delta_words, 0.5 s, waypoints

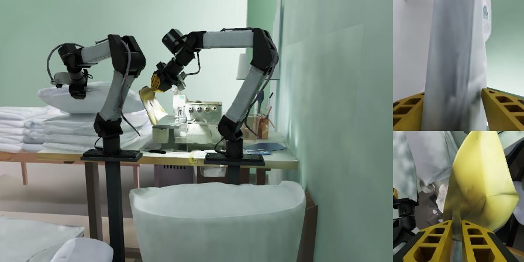R -156 100 1246, -68 71 20, 46 62 -64, 9. L -502 118 1430, -21 51 84, -3 -86 51, 57. Camera 376, 0 21 98, 100 0 0

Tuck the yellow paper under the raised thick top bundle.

R left 56 down 15 away 19 tipaway 7 cw 1 tipleft 4 close 6 L left 15 up 10 near 2 tipnear 3 ccw 3 tipleft 5 close 5
